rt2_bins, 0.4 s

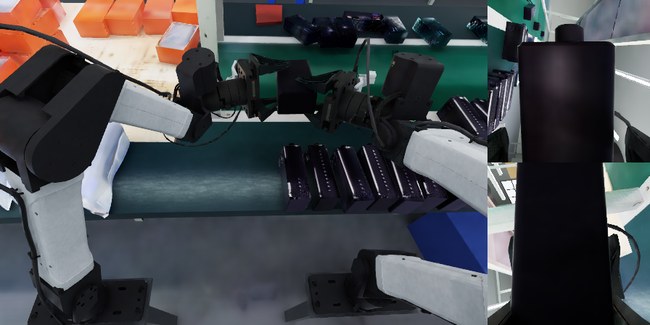R 338 -151 228, 64 74 -21, -21 -9 -97, 48. L 382 -119 214, 24 -97 5, 21 10 97, 80. Camera -64 -7 563, 57 -5 -82, -4 -100 3

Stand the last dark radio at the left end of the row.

0 128 128 128 128 128 128 245 128 128 128 128 129 129 61
